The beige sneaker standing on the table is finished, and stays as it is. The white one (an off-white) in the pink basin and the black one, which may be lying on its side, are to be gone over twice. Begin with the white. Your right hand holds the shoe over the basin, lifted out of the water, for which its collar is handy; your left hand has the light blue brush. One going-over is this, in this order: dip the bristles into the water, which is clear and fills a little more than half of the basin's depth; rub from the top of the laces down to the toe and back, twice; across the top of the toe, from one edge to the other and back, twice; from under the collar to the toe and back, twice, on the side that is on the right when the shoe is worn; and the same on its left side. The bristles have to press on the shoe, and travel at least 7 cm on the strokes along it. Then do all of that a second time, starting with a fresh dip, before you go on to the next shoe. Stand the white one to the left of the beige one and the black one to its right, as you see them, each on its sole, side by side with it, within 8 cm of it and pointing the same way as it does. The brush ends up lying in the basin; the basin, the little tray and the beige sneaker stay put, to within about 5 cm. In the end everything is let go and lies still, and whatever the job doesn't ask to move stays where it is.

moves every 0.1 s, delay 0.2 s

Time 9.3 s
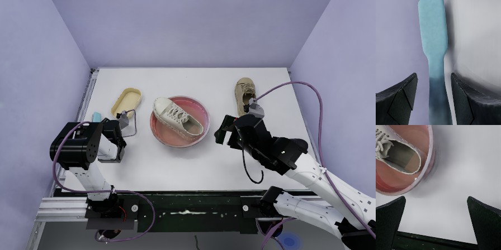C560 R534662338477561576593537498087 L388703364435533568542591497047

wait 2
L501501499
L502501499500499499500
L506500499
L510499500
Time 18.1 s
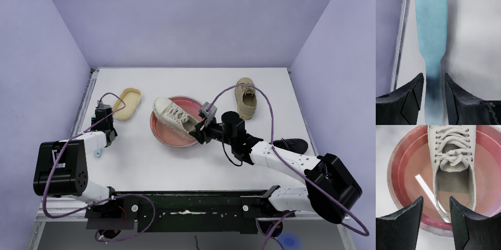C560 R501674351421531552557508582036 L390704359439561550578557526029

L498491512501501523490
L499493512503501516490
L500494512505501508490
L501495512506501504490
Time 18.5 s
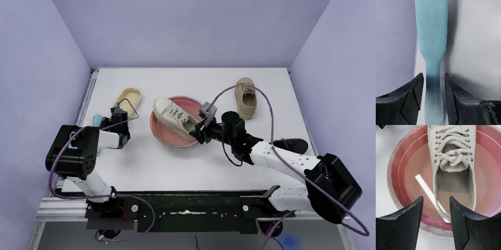C560 R501674351421531552557508582036 L391704360425544549557580516029

L501495511507501500490
L501495511507501499490
L501495510507501498490
L501495510506501497490
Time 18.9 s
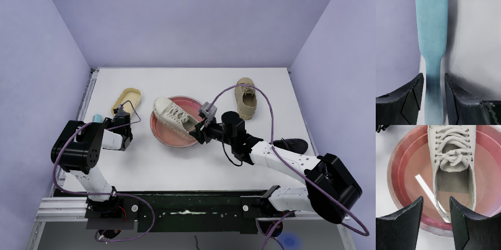C560 R501674351421531552557508582036 L391704361422539549551585515029

L501495510506500497490
L502495510506500497490
L503495510506501497490
L503495510506501497490
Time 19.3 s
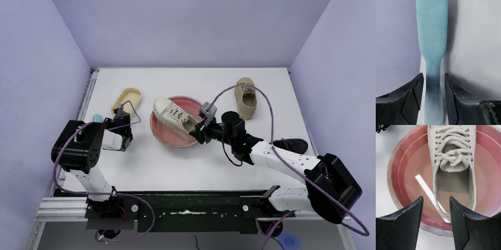C560 R501674351421531552557508582036 L391704361422538549551585516029

L502495510506501497490
L502495509506500498490
L502495509505500498490
L502495508504500498490
L501496506503500499490
L500497502
L499498498
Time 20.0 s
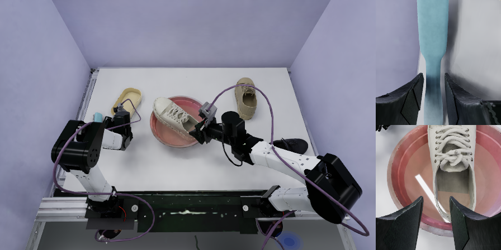C560 R501674351421531552557508582036 L391704363423538551554582519029

L498498497
L498498497
L498498497
L498498497
L498498497
L498498497
L499499497
L499499498
L498498498499500501514
L498498497
L499499498500500500500
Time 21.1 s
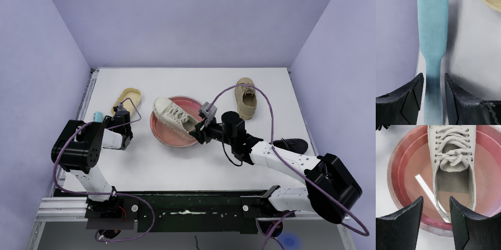C560 R501674351421531552557508582036 L392704364424538552554582520029

L500500499501500498492
L501503500501501493494
L502505501502501488500
L503506500501501483505
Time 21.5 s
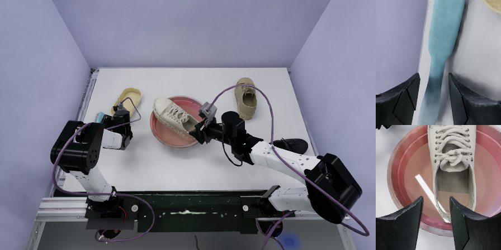C560 R501674351421531552557508582036 L392703364424538553554582520037

L502508499500501480500
L504509499499501477506
L505509499499501476500
L507510499498501475500
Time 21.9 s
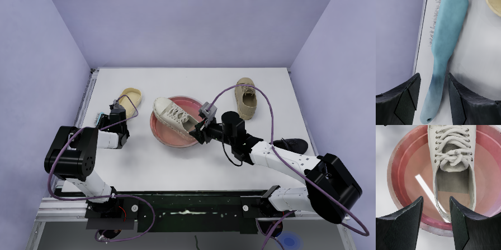C560 R501674351421531552557508582036 L392702365429545555564574522038

L509511498498501475500
L512511497498502474500
L514511497498502474500
L514508497498502474506
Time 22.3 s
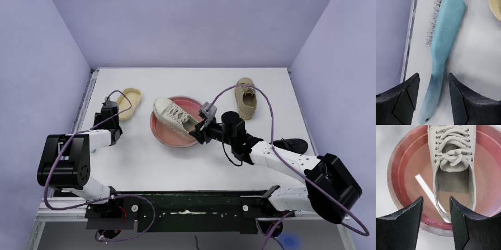C560 R501674351421531552557508582036 L392702365440557556577559523041

L514506499498502475506
L512500498498502476505
L511495498498502477500
L512487498501502477500
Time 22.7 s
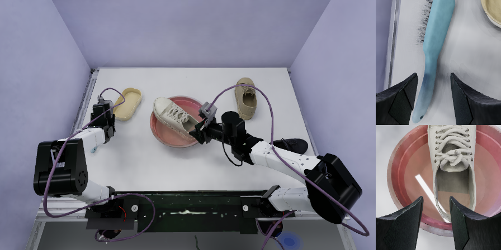C560 R501674351421531552557508582036 L394702365454568557588542522046

L513482500504503476500
L517480500512506474500
L519480501520508473500
L513483498526508476500
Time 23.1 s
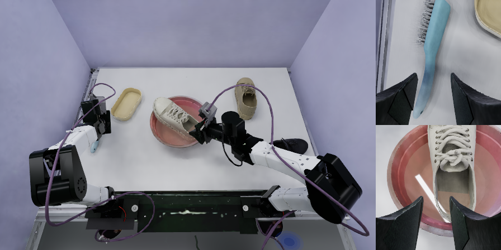C560 R501674351421531552557508582036 L395697365467572561594524523046

L508490494530507479500
L501496495525505485500
L497494499522503491500
L501492506515504495500
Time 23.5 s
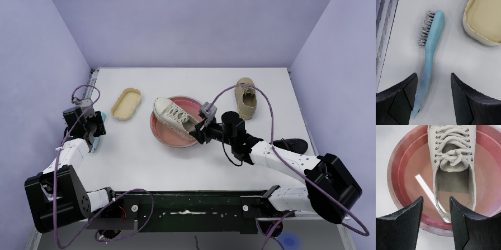C560 R501674351421531552557508582036 L395691363479562576597504523046

L504493507510504496500
L506496506506504496500
L506500503503503496500
L505503501502502496500
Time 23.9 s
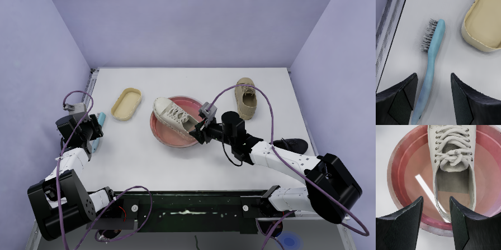C560 R501674351421531552557508582036 L393689362483549585597495523046

L505505500501501496500
L504505499500501497500
L503506499
L501504499
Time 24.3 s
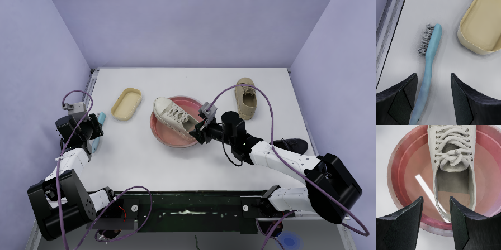C560 R501674351421531552557508582036 L394688363485547587598493521046

L500504499
L500504499
L500504499
L500502499
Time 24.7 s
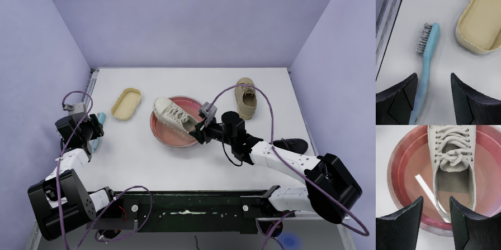C560 R501674351421531552557508582036 L394689363486547587598491520046

hold
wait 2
R498501502 L501502500501506502500
R496503504500501499500 L502503501501512505500
R489508508 L497508501502513506500
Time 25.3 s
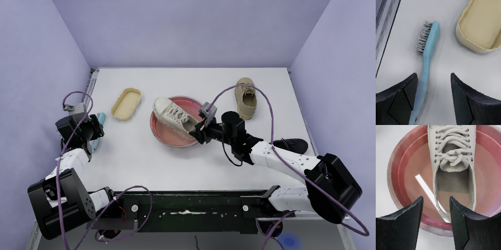C560 R501674351421531552557508582036 L394689363486548587598491520046

R483512511500501498500 L493511502502513508500
R476511514500501498500 L492514503502510507500
R470504516 L493515505502507505500
R469496518504500502500 L497514507503505505500
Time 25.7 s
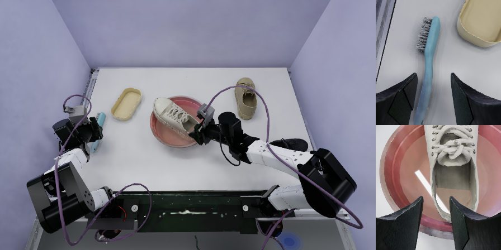C560 R500680352422537551558509581036 L392693362492548587599493513046

R471494518505500503500 L498514508504504504500
R475495516505501503500 L499514508504503504500
R476494515505501504500 L499513509504503504500
R479491513505500504500 L498510510504502504500
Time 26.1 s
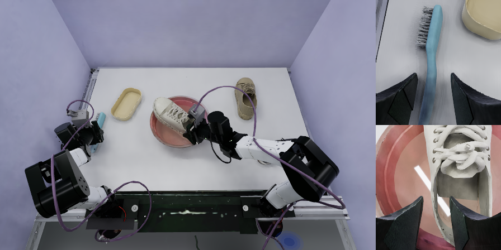C560 R493686355423540550558509581035 L392701362494549587599494510046

R482490511504500504500 L499509510504502504500
R486489509503500504500 L499505509504503504500
R488487507504500504500 L499502508504502504500
R489486506504500504500 L501502504502502503500
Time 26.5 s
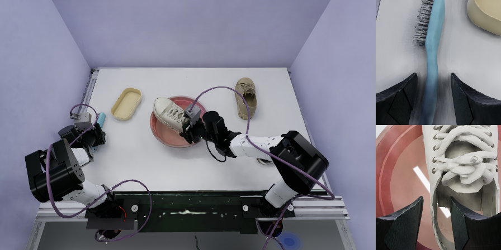C560 R490688357423540550558508581035 L391706363494548587599494510046

R489486506503500504500 L503502502501502502500
R490488505503500503500 L503502501
R490488505503500503500 L502503500
R491490504503500503500 L503503500
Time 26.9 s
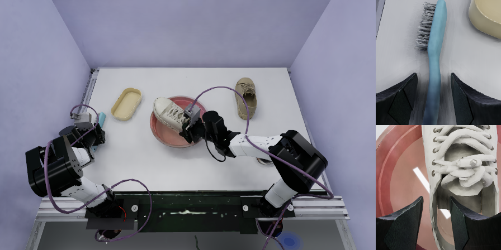C560 R490687357423539551558508581035 L390706365493545589599496510046

R494494503 L503503500
R498498502 L504503500
L503504500
R500501500499501500465 L503504500499502501460
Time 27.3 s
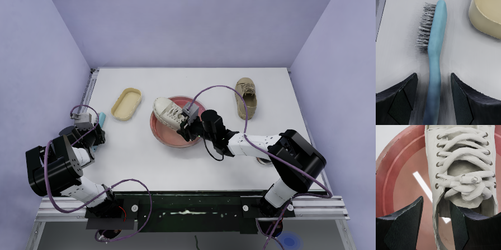C560 R487685358422535551557507582035 L390706365493545589599496510046

R500501500499500500465 L503504500499502501460
R500501500499500500478 L503504499499501500465
R500502499500500500494 L503504499499501499483
R500502499500500500494 L503504498498501499483
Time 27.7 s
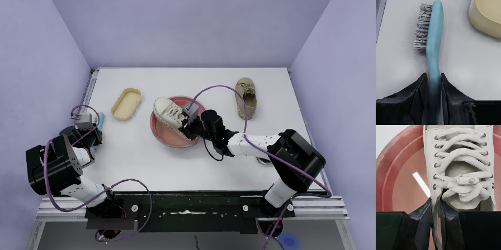C560 R487685359422535552558507581007 L390706365493544589600498509018

R500502499500500500495 L503504498498501499483
L503504498
L502504498
L502504498
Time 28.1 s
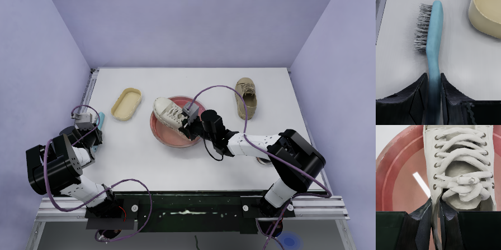C560 R487685359422535552558507581007 L390706365493544589600498508017

L502504498
L502504498
L502504498
L502504498
L502504498
L502503498
L502503498
L502503498
R499493501502499502495 L501501499499500499490
R498485503504499503495 L501498499500500499490
R497472504507499506495 L500489500503500501490
R496459505510499509495 L500482501505500502490
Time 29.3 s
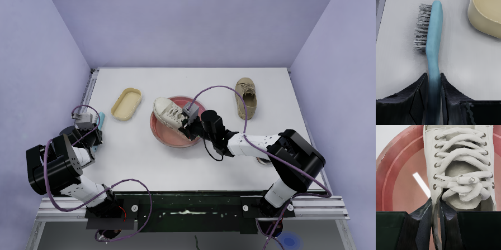C560 R487685359422535552558507581007 L390706365494544589600499508017

R496442505514499511495 L500473502508499503490
R496426505517499514495 L499463504511498504490
R496417505519499515495 L501459508513497500490
R496409505521498516495 L501454513515496497490
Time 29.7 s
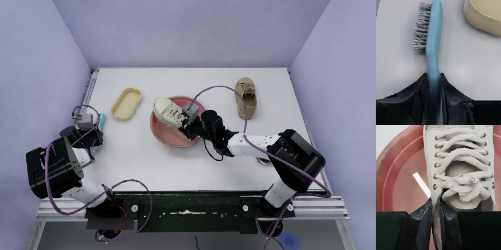C560 R487685359422535552558507581007 L392706364496547588600497507017

R495407506522498515495 L507457517514495490490
R494410507522497513495 L513460519512494485490
R494408509522497510495 L525456522510494476490
R494402510524496509495 L532449526510493470490
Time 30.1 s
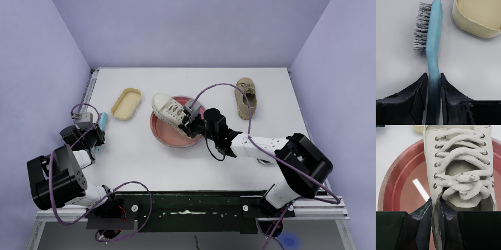C560 R487677358421528554557506582007 L397703363498546589599488508017

R497392511525497509495 L541434529508493465490
R500385511526497510495 L548424529505493462490
R505387510525497509495 L556417523500493460490
R509393510524497507495 L561416515496494459490
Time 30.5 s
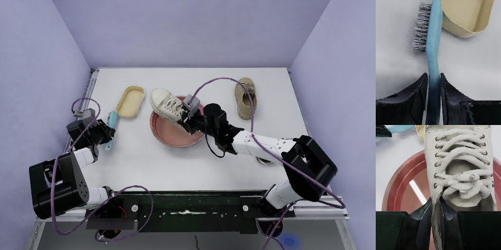C560 R486669360420527554556500583007 L411698365511550586591459512017

R513404508522497505495 L565421503489494460490
R518414508519498503495 L567427495484494461490
R521423507517499502495 L568434486478495464490
R521427505517499502495 L569438481475495467490
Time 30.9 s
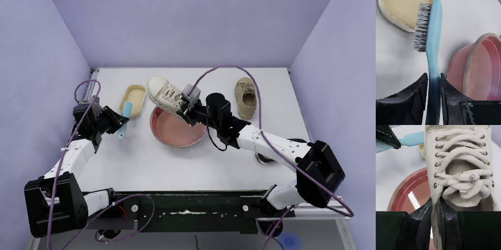C560 R486655362419524554554493584007 L432680366529553580570431520017

R521430503516498501495 L569447474470496472490
R521431502516497501495 L570455469468497476490
R520433502515497502495 L567467466467499483490
R519435501515497503495 L563479465467501488490
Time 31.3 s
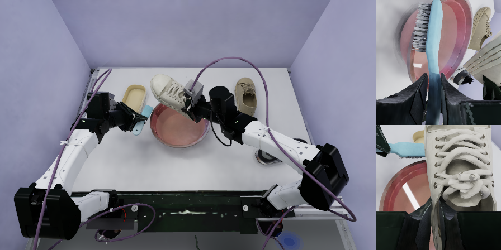C560 R491654363422531554554489584007 L456667357548565559549425543017

R515437500515498504495 L547484473476501493490
R512437500515497506495 L533485483485500496490
R508435501516497507495 L517483499496497497490
R506432502517497509495 L508480511504496496490
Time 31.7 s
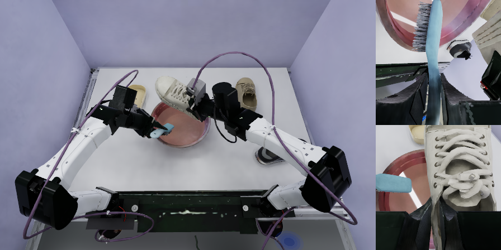C560 R496654363424537553553488584007 L475666342556578527548443566017

R504430503518498510495 L505479519509495495490
R503428503519498511495 L504478521511496495490
R503428504519498511495 L505478522512496495490
R503428504519498511495 L505478522512497495490
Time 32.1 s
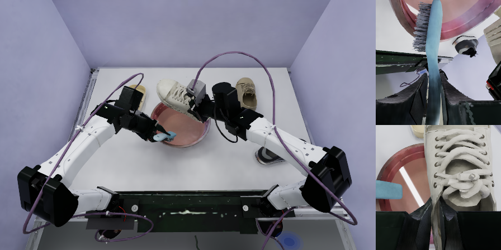C560 R497656363425540552552488584007 L477667338555581519548450572017

R503431503518498511495 L505479521512497495490
R502443502515498509495 L504481519512498496490
R500464501510498507495 L504486515510499497490
R498488501504499503495 L502490511508499498490
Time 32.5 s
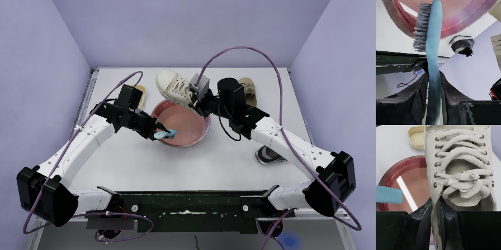C560 R497644363422531555552482583007 L478664340556580522546447571017

R497507502 L501494508506499499490
R499517502496501497495 L500497505503500500490
R499517502496501497495 L499500503
R499517502496501497495 L499502501
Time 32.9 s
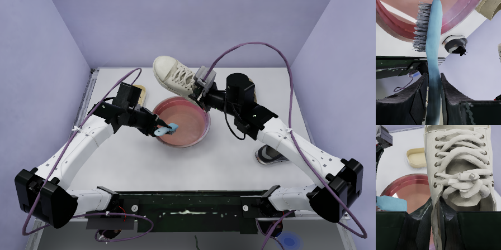C560 R497633363420520556552477582007 L479661343558576528544441568017

R499516502496501497495 L499503500
R500514501496501498495 L499503500
R501510500497501498495 L499503500
R501507499 L499503500
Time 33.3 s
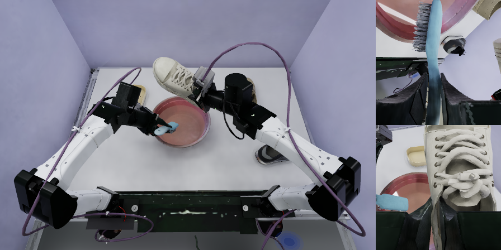C560 R497635364420521556552478583007 L479660343558576529544440567017

R501505499 L499503500
R501505498 L499503499
R501504499 L499502499
R501503499
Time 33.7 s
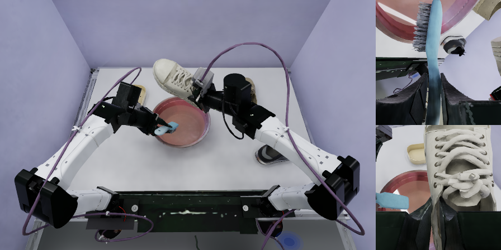C560 R497637364420523556552479583007 L479661343558576529544441567017

R501502499
hold
hold
hold
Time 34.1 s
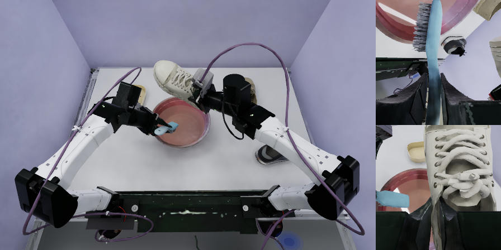C560 R497638364420524556552479583007 L479661344558576529544441567017

R500498500
R500498500
R500498500
R500498500
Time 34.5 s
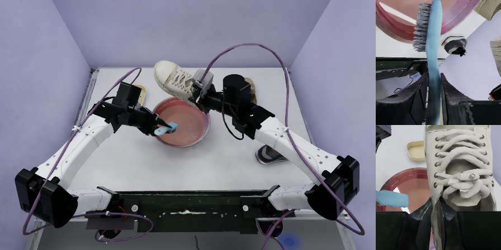C560 R497638364421524556552479583007 L479661343558577528545441567017

R500498500
R500498500
R499509500497500499495 L500501500499501498490
R499520500494500498495 L500503499498503497490
R499539499490501495495 L499512504496503497490
R499556499486501492495 L499520507494503496490
R499554499486500492495 L501533512494502497490
R500544500489501493495 L504542515496501497490
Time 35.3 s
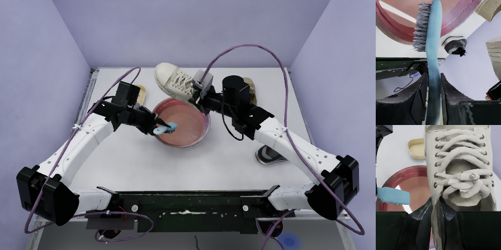C560 R497642363421527555552482583007 L477663344558577526544443569017

R501525499493500495495 L508548513498502498490
R500510499497500498495 L509550512500502497490
R499503501 L508537509502502497490
R499503501 L508526506503502497490
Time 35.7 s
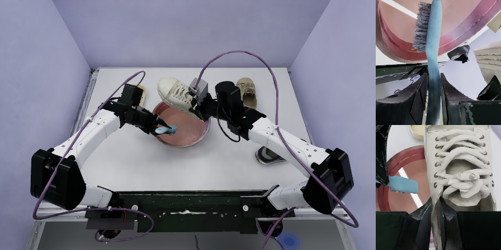C560 R498654363424538552552487585007 L477675349558578522544447572017

R499503501 L506508502503502497490
R499502501 L504497498503502497490
R498502501 L501483490501502498490
R498502501 L499470485
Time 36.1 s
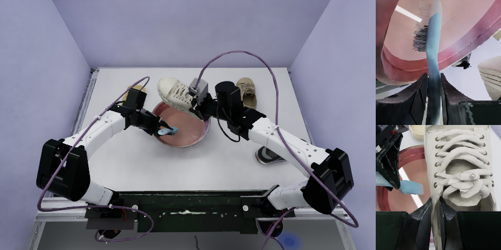C560 R498654363424539552552487585006 L478681352559578523544446571017

R498500502499500501495 L497453479502502498490
R498496503499500503495 L496439477505501497490
R497489508499501507495 L496429475514502494490
R495483512499501510495 L497426474521502493490
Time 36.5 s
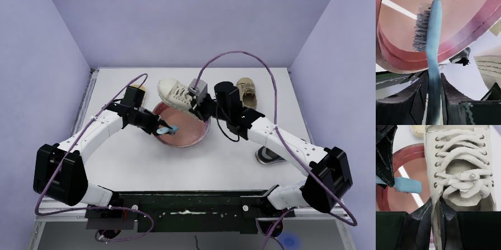C560 R498656363424540552552488585006 L478674350559577524544444570017

R494481516497501514495 L500423476529504489490
R494478518496502518495 L503418481535505486490
R491478508495500520495 L512418492536509482490
R489478496494498522495 L520419502536514479490
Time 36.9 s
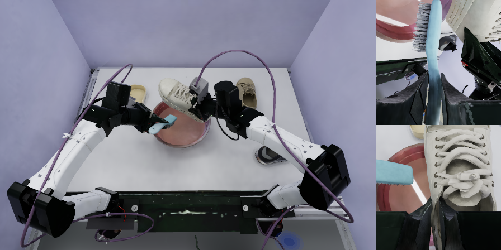C560 R498657365424540552555496584006 L476651344564565540540427556017

R487478477496493521495 L530435520529518480490
R489484461497490519495 L536449533523520482490
R494483459499491514495 L533468536517517487490
R496474464504492513495 L527481532512513491490
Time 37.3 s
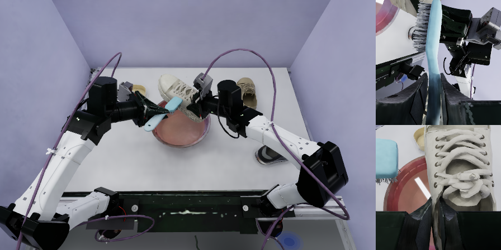C560 R496657366420532551556511582006 L481631345578541548530409529017

R494466476507493511495 L516486515510509494490
R495468486508494510495 L509480503510506494490
R496475492507496507495 L505479498510504495490
R497482493505497505495 L504483496508504496490
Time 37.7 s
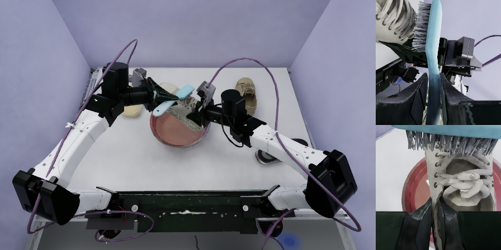C560 R496656357416528546552518584006 L488631356584534541527406523017

R498485493504497504495 L503485497507503497490
R498486493504497504495 L503486496507503497490
R498486493504497504495 L503487497506502497490
R498488494504497503495 L502490497505501498490
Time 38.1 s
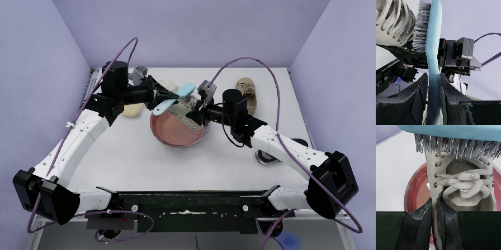C560 R495654357415525546551517584006 L488629356586531541525405519017

R498492496502498502495 L501493497503501499490
R499497499 L501496497
R500502501 L500500499
R501504502
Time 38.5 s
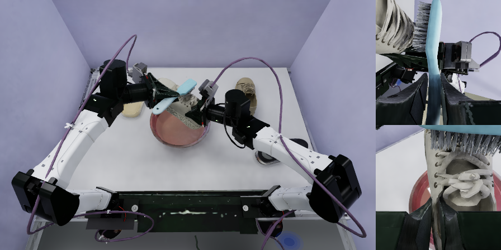C560 R495650355413520545548516586006 L489626356587528541524404514017

R501504502
R501504502 L500502500
R501504502
R501504502
R501504502
R501504501
R500504501
R500504501 L500502500
R500503501 L500502500
R500503501 L500502500
R500502501 L500502500
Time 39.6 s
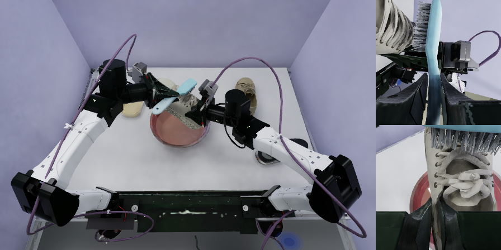C560 R495650355412520544547516587006 L489625355587527541523404513017

hold
R500501502
hold
hold
